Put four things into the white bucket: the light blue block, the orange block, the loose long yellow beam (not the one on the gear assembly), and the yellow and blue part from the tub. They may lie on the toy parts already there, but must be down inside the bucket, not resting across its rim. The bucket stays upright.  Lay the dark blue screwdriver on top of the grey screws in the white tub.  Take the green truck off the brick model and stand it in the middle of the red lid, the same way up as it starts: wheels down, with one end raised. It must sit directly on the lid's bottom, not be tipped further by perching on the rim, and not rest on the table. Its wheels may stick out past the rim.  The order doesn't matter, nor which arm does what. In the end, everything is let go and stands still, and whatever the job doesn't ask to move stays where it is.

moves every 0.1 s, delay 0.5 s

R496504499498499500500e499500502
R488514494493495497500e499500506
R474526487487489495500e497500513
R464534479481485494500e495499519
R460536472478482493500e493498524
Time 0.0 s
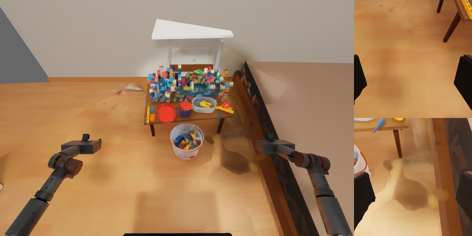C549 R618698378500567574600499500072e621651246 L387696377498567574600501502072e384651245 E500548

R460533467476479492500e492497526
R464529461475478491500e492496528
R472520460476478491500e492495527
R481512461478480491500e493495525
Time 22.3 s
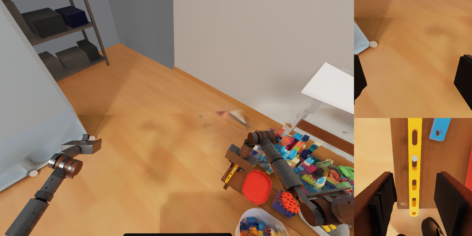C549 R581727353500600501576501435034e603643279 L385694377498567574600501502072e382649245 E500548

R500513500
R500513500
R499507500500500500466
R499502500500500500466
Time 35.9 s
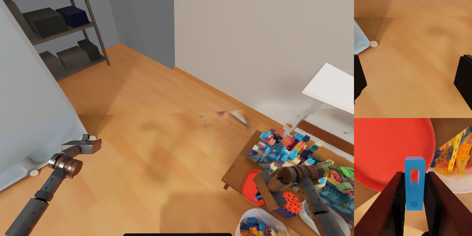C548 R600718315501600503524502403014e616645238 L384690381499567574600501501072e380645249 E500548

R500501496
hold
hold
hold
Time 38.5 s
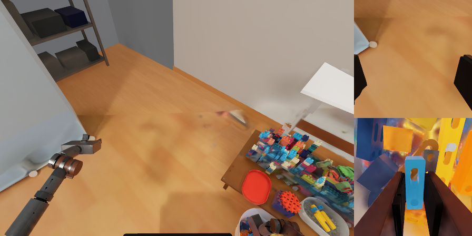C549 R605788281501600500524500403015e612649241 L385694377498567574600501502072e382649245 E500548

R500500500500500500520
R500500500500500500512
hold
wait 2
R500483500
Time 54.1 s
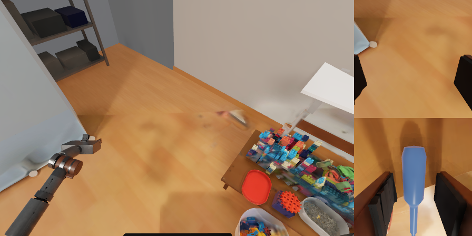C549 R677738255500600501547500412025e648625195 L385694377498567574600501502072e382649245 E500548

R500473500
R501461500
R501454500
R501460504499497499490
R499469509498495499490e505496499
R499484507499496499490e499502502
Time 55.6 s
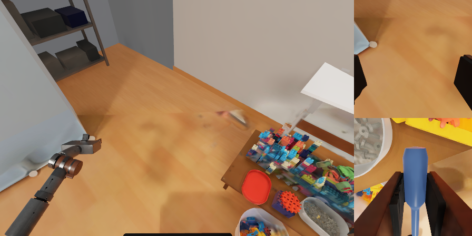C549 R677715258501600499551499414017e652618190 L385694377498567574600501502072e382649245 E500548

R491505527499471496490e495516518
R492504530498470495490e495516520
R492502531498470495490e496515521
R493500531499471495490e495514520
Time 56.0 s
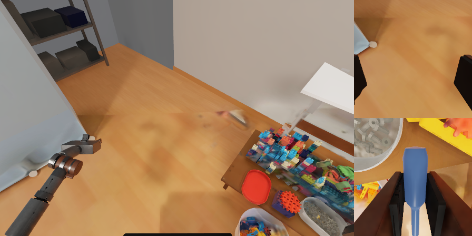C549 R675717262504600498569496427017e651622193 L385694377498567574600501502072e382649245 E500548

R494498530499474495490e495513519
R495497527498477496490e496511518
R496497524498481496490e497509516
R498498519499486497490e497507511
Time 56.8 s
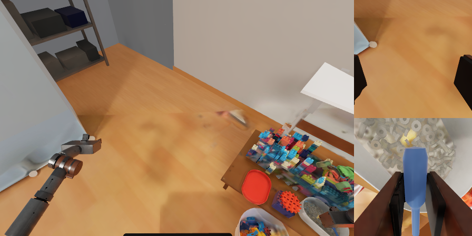C549 R670719284518598501598482502017e647633208 L385694377498567574600501502072e382649245 E500548

hold
hold
R499512505e496504506
R497534515e490512519
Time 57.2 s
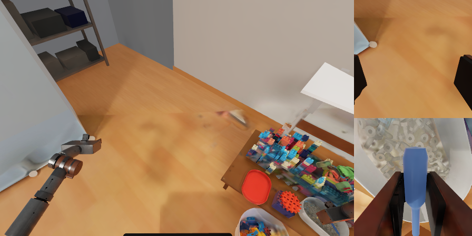C549 R669718289520598503597480513017e647634211 L385694377498567574600501502072e382649245 E500548

R495537517e489513522
R495518510e494507512
R498504503
hold
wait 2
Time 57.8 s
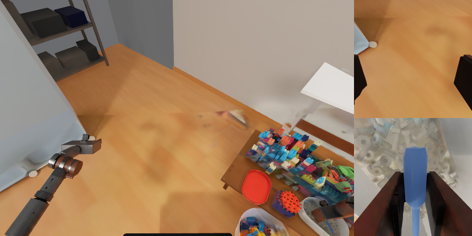C549 R669724291521598503597479513017e645636214 L385694377498567574600501502072e382649245 E500548

R500500500500500500516
R500500500500500500516
R500500500500500500510
hold
hold
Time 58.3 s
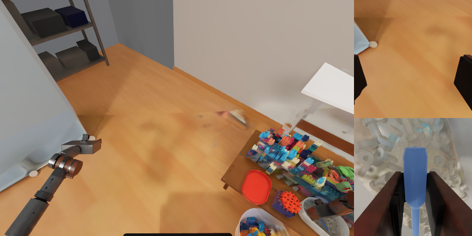C549 R668729294520598503597480513017e644638217 L385694377498567574600501502072e382649245 E500548

hold
R500486500
R500472500
R501461500501500500540
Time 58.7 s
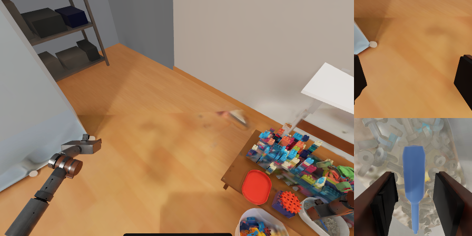C549 R668729294520598503597480513031e644638217 L385694377498567574600501502072e382649245 E500548

R501453500501500500540
R502450501500500499520
R503451503
R504452507501499501500
R506452510502497502500
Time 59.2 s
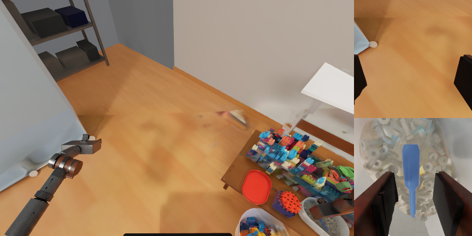C549 R667721294520598503597480513041e645637216 L385694377498567574600501502072e382649245 E500548

R508452514503494503500
R509453516503493505500
R511455519503493505500
R512455522504492505500e531481519
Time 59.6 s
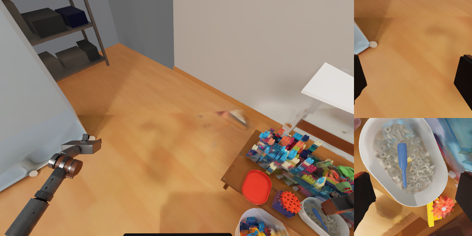C549 R668703294520598502597480513071e651634215 L385694377498567574600501502072e382649245 E500548

R510462519503493504500e528481516
R509469514502495503500
R504483508501497502500
R502495503
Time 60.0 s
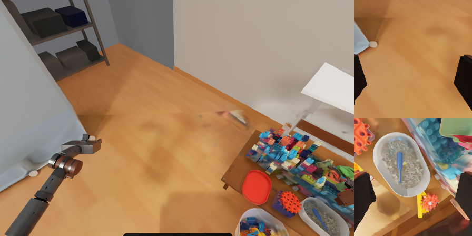C549 R671681300512599508597486521071e661629220 L385694377498567574600501502072e382649245 E500548

hold
hold
R502502505501500501500e500501503
R507505518502500503500e501502513
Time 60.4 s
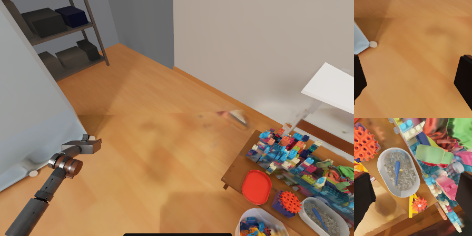C549 R674666307506599512595491529071e671623226 L385694377498567574600501502072e382649245 E500548

R513509533502500505500e502503526
R518512544502500505500e503502537
R522514549502501505500e504500541
R523514547502501505500e504498541
R522512541502500503500e503496537
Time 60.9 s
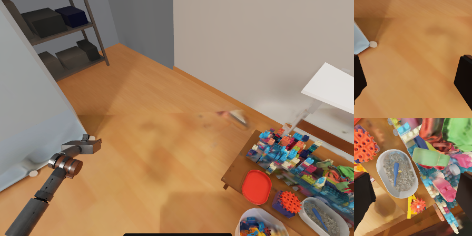C549 R675666308505599513595491530071e671623227 L385694377498567574600501502072e382649245 E500548

R519510531e503495529
R512505519500500501500e502496519
R504501507e501498508
R501500502
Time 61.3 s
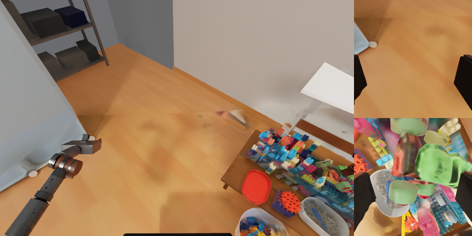C549 R682671324498599515596498529071e672623241 L385694377498567574600501502072e382649245 E500548

hold
hold
hold
hold
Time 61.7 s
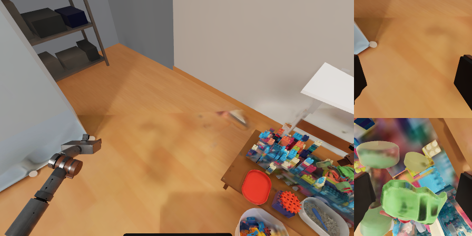C549 R690676338494598517596500529071e673622253 L385694377498567574600501502072e382649245 E500548

R497502504
R495504508
R494505510500499500500
R494505511
R494505511500499500500
R495505510
R495506509500499500500
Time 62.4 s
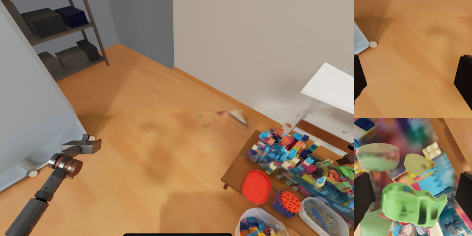C549 R689676339494598517595501530071e673622254 L385694377498567574600501502072e382649245 E500548

R495507509
R495508508500499500500
R495509508500498500500
R495509508
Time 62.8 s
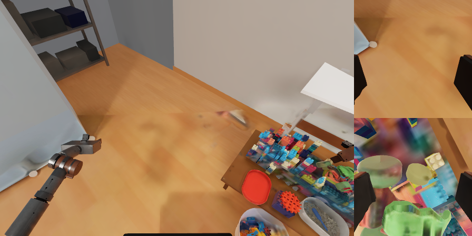C549 R687679343494598516595501531071e672622258 L385694377498567574600501502072e382649245 E500548

R495509508
R495509507500499501500
R495509507
R496510506
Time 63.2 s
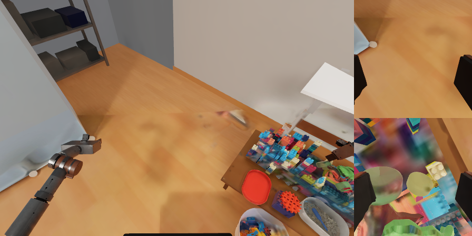C549 R685681346494598516595500532071e671622260 L385694377498567574600501502072e382649245 E500548

R497511504500499500500
R498512502
R499513500
R501511500
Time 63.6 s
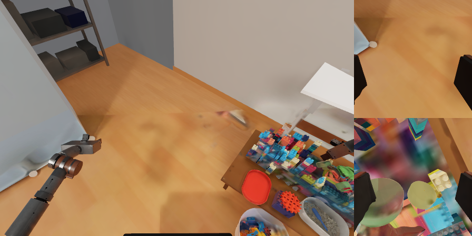C549 R683685350493598516594501534071e670623263 L385694377498567574600501502072e382649245 E500548

R503508501
R505503501
R505501500500501500500
R505500500500503500500
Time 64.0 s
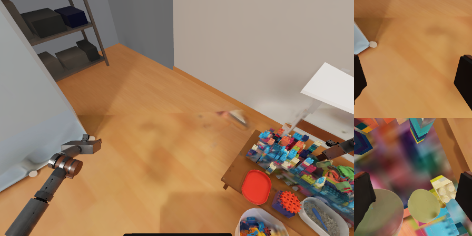C549 R682690351493598516594501535071e668624265 L385694377498567574600501502072e382649245 E500548

R505500500500504500500
R505500500500505500500
R505500499500506500500
R505500499500508500500
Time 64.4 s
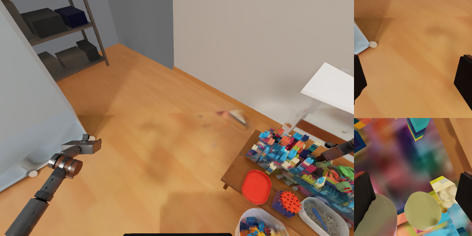C549 R683693351493598516594501535071e667624265 L385694377498567574600501502072e382649245 E500548

R505500498500509500500
R505500498500509500500
R505501497500509500500
R504500497500509500500
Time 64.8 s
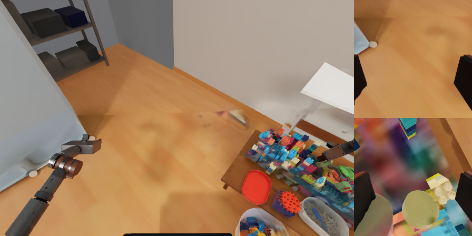C549 R685693351494598516595501530071e667624265 L385694377498567574600501502072e382649245 E500548

R503500497500509500500
R503500497501508500500
R503501496500507500500
R501501497500504500479
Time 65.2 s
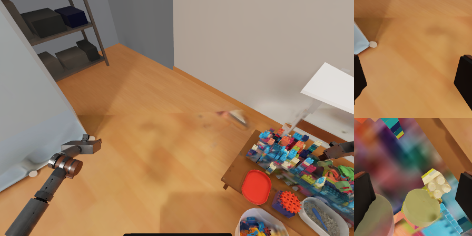C549 R688693351496598517599501516071e667625265 L385694377498567574600501502072e382649245 E500548

R500500500500501500479
R500500500500500500480
hold
hold
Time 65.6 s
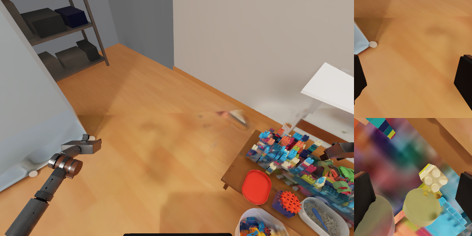C549 R689693350498598518600501505071e666626264 L385694377498567574600501502072e382649245 E500548

R500498500
R500495500
R498484498500502500490
R495473497500503500490
R482470490500509499490
R470471482500515499490
R465472478500516500490
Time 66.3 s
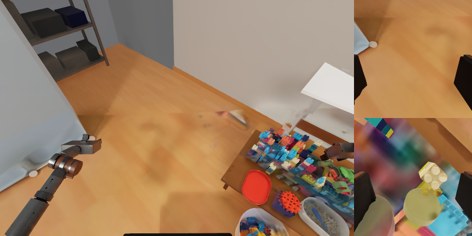C549 R689693349499598518600501501071e665627263 L385694377498567574600501502072e382649245 E500548

R466472479500516500490
R465472480501516500490
R465471480501517500490
R470476483500514500490
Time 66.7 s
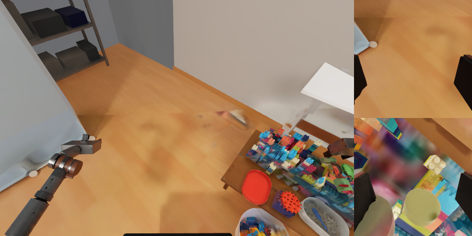C549 R684681346501598518599501490071e666627260 L385694377498567574600501502072e382649245 E500548

R475480487501511499490
R487489494501506500490
R497497499
hold
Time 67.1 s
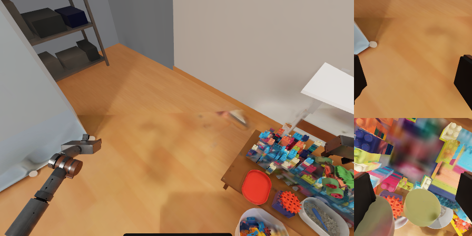C549 R669669336505599516594501465071e660633256 L385694377498567574600501502072e382649245 E500548

hold
hold
R497503501500501500490e499501501
R489511503499504500490e495502502
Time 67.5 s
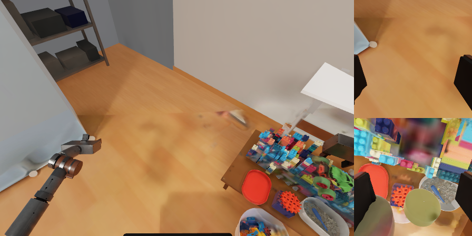C549 R660663331507598516588501453071e656635257 L385694377498567574600501502072e382649245 E500548

R478520506498506500490e491505503
R468527508498508501490e486507504
R460532508498509501490e483508505
R454534508498509500490e482508505
R450533507499509500490e482507505
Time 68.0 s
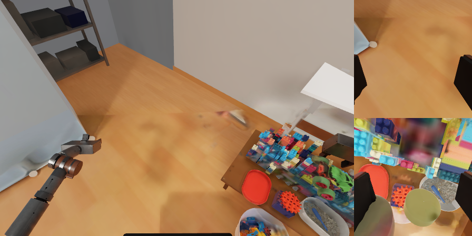C549 R660664332508598515588501452071e655636257 L385694377498567574600501502072e382649245 E500548

R448530506501508500490e482507505
R451526504501506499490e483506504
R457520502502505499490e486504505
R466514502502503500490e490503503
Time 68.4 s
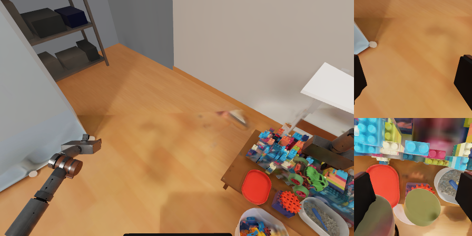C549 R646676335509599512580500441071e650638259 L385694377498567574600501502072e382649245 E500548

R480508500e493502502
R493503500e497501501
hold
hold
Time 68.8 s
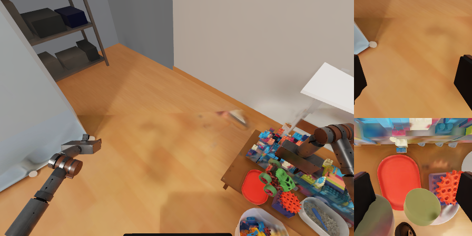C549 R625688337512599511573499431071e643641260 L385694377498567574600501502072e382649245 E500548

hold
hold
R500507504500501500490e497501499
R501526511501502501490e491504498
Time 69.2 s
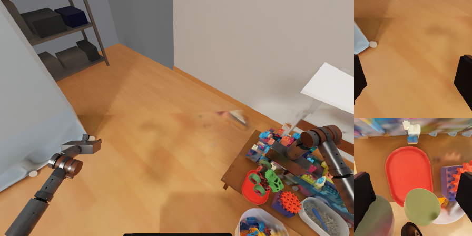C549 R618691337512599512572500430071e640642261 L385694377498567574600501502072e382649245 E500548

R501548515e485506496
R502563512e481507496
R502567505e480507496
R501559499499499499490e482506497
R500539496e488504498
R499515497e495501500
R500503499
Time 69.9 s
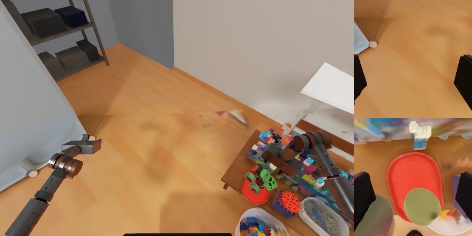C549 R619705343511598514570502429072e636643260 L385694377498567574600501502072e382649245 E500548

hold
hold
hold
R500505500e498500502
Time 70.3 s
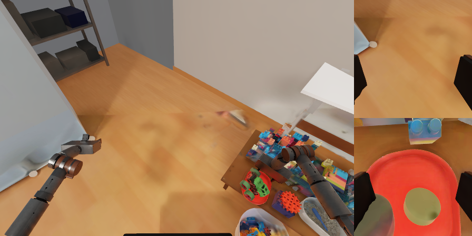C549 R619726342512598513571500429072e630645259 L385694377498567574600501502072e382649245 E500548

R499516500e495501503
R499518500e494501503
R500509499e497500502
hold
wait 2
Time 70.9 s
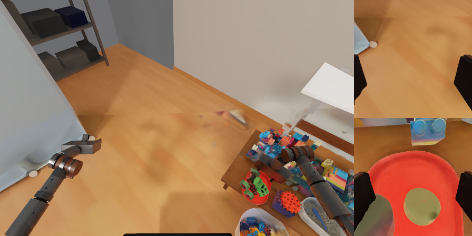C549 R619728343512598513571501429072e630645259 L385694377498567574600501502072e382649245 E500548

hold
R499500500499500500514
hold
hold
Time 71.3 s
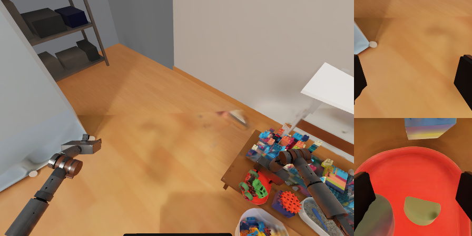C549 R620732342512598513571500429072e628646259 L385694377498567574600501502072e382649245 E500548

hold
hold
R502498502
R503495503
R504491504
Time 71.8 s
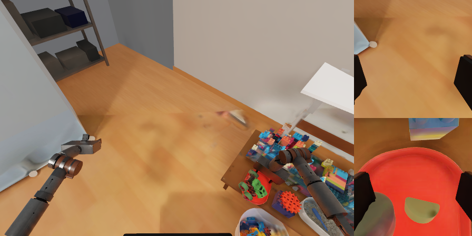C549 R619731342512599512571500429072e628646259 L385694377498567574600501502072e382649245 E500548

R505489504
R504477504
R503466503
R502456503
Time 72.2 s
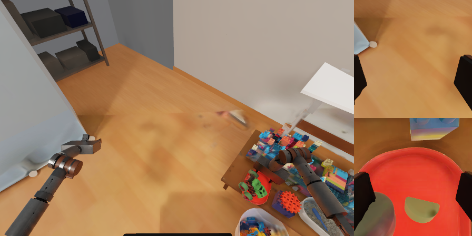C549 R619731342512599512571500429072e628645260 L385694377498567574600501502072e382649245 E500548

R501450502
R501470502
R501493501
hold
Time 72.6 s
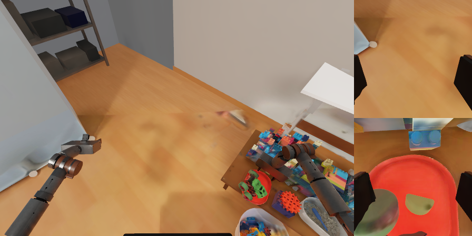C549 R621723344512599511571500430072e631645261 L385694377498567574600501502072e382649245 E500548

hold
hold
hold
hold
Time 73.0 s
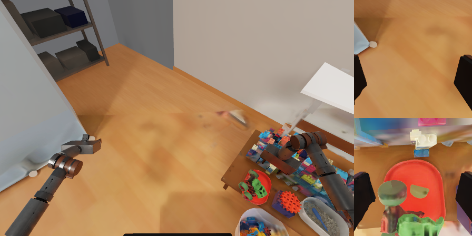C549 R621708345512598513571501430072e634643262 L385694377498567574600501502072e382649245 E500548

hold
hold
hold
hold
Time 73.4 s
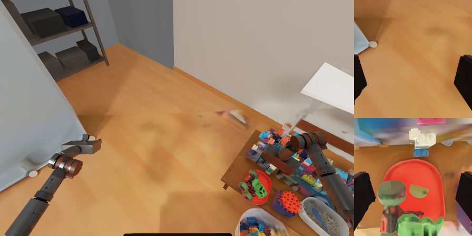C549 R621708345512598513571500430072e634643262 L385694377498567574600501502072e382649245 E500548

hold
hold
hold
hold
